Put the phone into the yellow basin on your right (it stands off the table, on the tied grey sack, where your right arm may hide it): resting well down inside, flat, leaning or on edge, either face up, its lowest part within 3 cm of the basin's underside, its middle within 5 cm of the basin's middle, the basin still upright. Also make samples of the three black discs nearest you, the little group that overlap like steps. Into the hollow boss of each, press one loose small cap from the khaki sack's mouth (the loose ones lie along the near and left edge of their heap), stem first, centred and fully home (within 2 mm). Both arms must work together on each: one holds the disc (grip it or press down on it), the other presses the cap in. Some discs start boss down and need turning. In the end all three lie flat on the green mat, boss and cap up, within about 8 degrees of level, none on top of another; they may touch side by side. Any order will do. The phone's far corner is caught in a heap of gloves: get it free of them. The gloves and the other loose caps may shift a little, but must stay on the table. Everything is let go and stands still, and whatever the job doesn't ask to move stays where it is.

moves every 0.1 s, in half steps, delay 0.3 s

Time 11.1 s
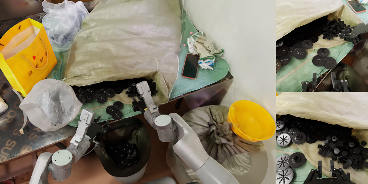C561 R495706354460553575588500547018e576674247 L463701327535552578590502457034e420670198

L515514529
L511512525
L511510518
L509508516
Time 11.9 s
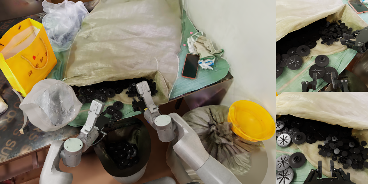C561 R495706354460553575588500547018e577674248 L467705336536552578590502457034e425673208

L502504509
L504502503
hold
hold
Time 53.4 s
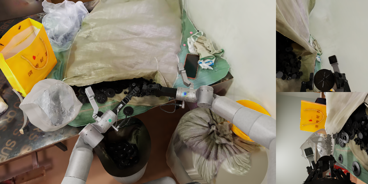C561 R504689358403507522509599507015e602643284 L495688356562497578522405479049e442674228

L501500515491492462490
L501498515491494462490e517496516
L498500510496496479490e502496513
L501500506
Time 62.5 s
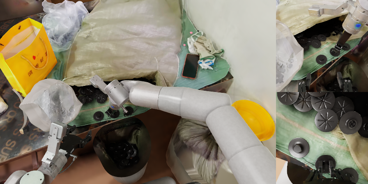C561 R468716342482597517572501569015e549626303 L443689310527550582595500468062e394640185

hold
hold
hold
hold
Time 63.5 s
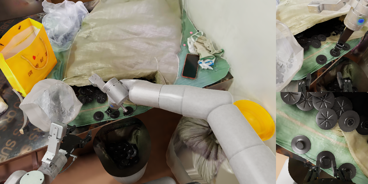C561 R469710341482597518575501566031e553625304 L443689310527550582595500468062e394640185

R555490511504538509500e567530493
R557490513504538511500e565532488
R553492508502538513500
R557492509502536511500
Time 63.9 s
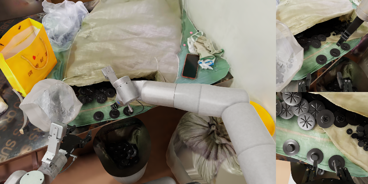C561 R477706345482595526588503548039e563625305 L443689310527550582595500468062e394640185

R555488511504536509500
R557488511504538509500
R555490511502538509500
R555490513502538509500
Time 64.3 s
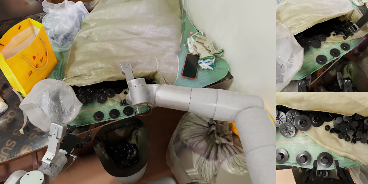C561 R489703348483592535597510520039e575629303 L443689310527550582595500468062e394640185

R552490514504536511500
R554492515504536511500
R556494515504538509500
R554494517504538509500
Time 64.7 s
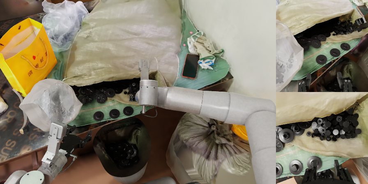C561 R499700350487590541598517494039e583631300 L443689310527550582595500468062e394640185

R554496517504538509500
R555498519504538509500
R553498521504536509500
R553498521504536511500
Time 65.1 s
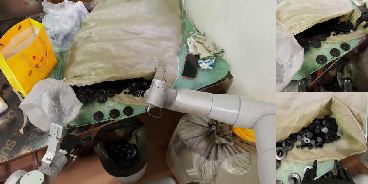C561 R510699354493588547592524469039e590632298 L443689310527550582595500468062e394640185

R553500523506536513500
R553504523508536514500
R552506524507536516500
R552506524505534515500
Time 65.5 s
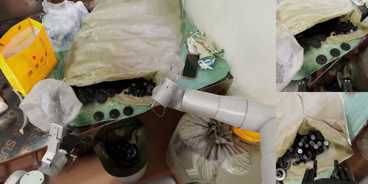C561 R520698359498586551578533447039e594633295 L443689310527550582595500468062e394640185

R554508525505536515500
R554508527507536516500
R554512527507536516500
R555512529505536515500
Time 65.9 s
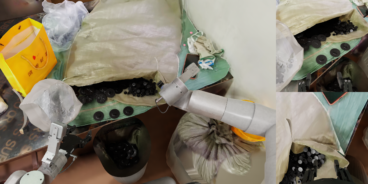C561 R530698364502583555559544432039e598635292 L443689310527550582595500468062e394640185

R553514529505536515500
R553514531505536515500
R553516529505536515500e495540475
R551516530505536515500e489548471
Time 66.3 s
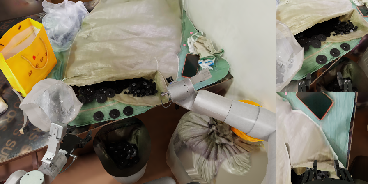C561 R539700370507581559535553423039e600639288 L443689310527550582595500468062e394640185

R548524524505536517500
R548522526505536515500
R530514514502522509500
R524510513502518509500e479534482
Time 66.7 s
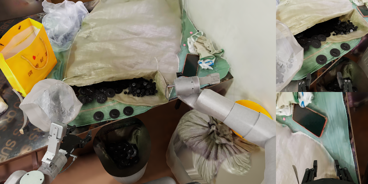C561 R550702377513579560508560420039e599645285 L443689310527550582595500468062e394640185

R527510518504520511500e474540479
R528518514502522513500
R515514505499512506500
R513506507501510504500
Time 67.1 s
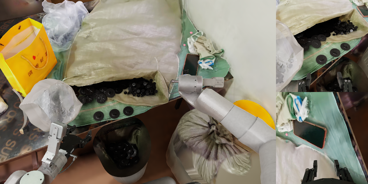C561 R556703382517578561491562422039e596649282 L443689310527550582595500468062e394640185

R515504509501512504500e480520490
R517504509501512504500e478522490
R509510504501510506500
R511508504501510504500
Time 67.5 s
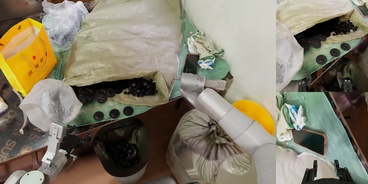C561 R560704384520578560483563424039e593653281 L443689310527550582595500468062e394640185

R513506505501510504500
R513504507501510504500
R509504506501506504500
R504502503e487510493
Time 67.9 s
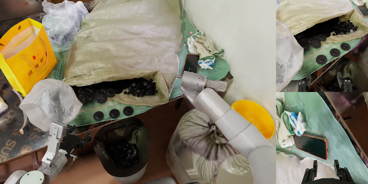C561 R562705385521578559475563426039e591655279 L443689310527550582595500468062e394640185

R500502498e489510494
R497506495
R498504498
hold
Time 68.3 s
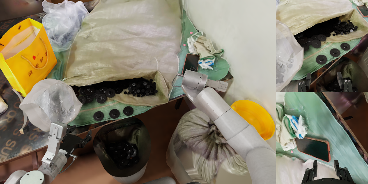C561 R563705386521578559472563427039e589656279 L443689310527550582595500468062e394640185

hold
hold
R522500514499498494500
R541502528500496488500
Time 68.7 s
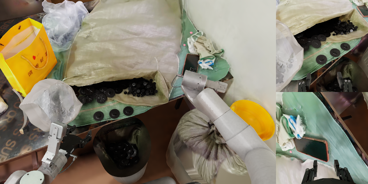C561 R563706385521578559472563427039e589657279 L443689310527550582595500468062e394640185

R554500537501496484500
R554502537501496484500
R552500539501494486500
R554500539501494486500
R548502534502496488500e492494511
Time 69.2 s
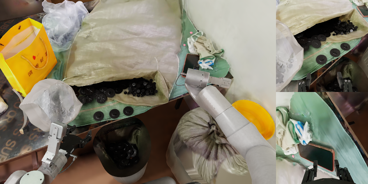C561 R572707391526576560481565426039e589655281 L443689310527550582595500468062e394640185

R541506530502498488500e488496510
R520516520
R506518513
R498520510
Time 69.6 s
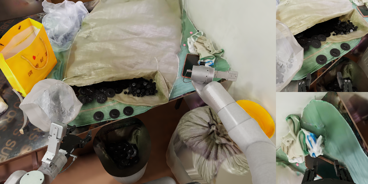C561 R581707398531572562489567427039e588653283 L443689310527550582595500468062e394640185

R496522509
R493514507
R487506506
R485502505
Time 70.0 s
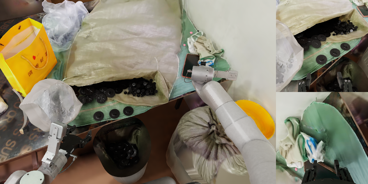C561 R582711400532572562490567427039e585653285 L443689310527550582595500468062e394640185

R485502505
R481502504
R476502506
R472502507
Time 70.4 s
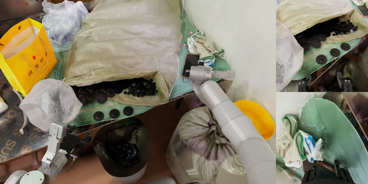C561 R580712401531572562490567427039e583652286 L443689310527550582595500468062e394640185

R470502506
R468502506
R470502508
R470500508
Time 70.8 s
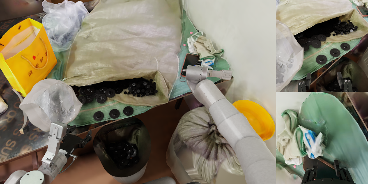C561 R576713403532572562490567427039e580652288 L443689310527550582595500468062e394640185

R468500508
R469490492
R472476476
R477474471499498504500
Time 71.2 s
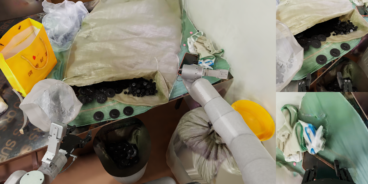C561 R574713404533572561490567427039e577652289 L443689310527550582595500468062e394640185

R483480470499500506500
R474490477500504512500
R467498483499506514500e488514489
R464502487497504514500e481512492
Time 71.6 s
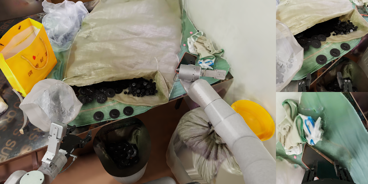C561 R568708399530574561488566426039e579653287 L443689310527550582595500468062e394640185

R475502493498502510500
R483502495498502508500
R483502495498504508500
R479502494498502508500
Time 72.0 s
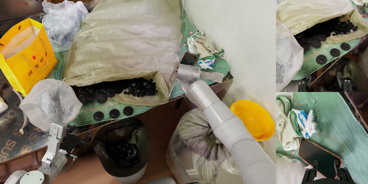C561 R563708396526576559480564426039e578655285 L443689310527550582595500468062e394640185

R481500494498502508500
R483500495498502508500
R483502495499502506500
R483502495499502506500
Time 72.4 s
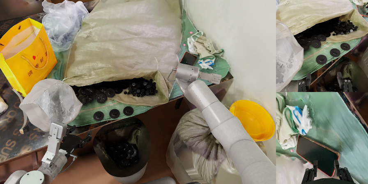C561 R560708396523578558476563426039e577655285 L443689310527550582595500468062e394640185

R489502496
R494500497
hold
hold
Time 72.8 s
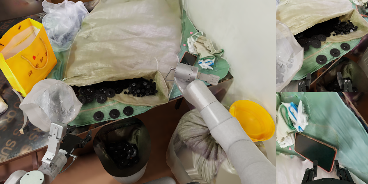C561 R557708395521579558473561426039e576655285 L443689310527550582595500468062e394640185

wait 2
R500506500500504500500
R502512500500508500500
R502510502500508500500
R499508504500506500500
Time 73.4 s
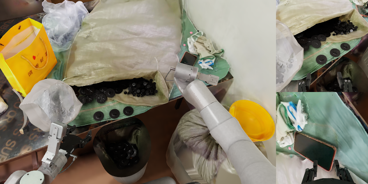C561 R557709394521579557472561426039e575655285 L443689310527550582595500468062e394640185

R501510504502506500500
R500508502
R500510500
R500514500
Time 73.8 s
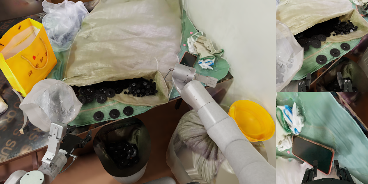C561 R558711395524579556468561428039e573656285 L443689310527550582595500468062e394640185

R500514498
R498514498e484506497
R498514500e482506497
R496514497
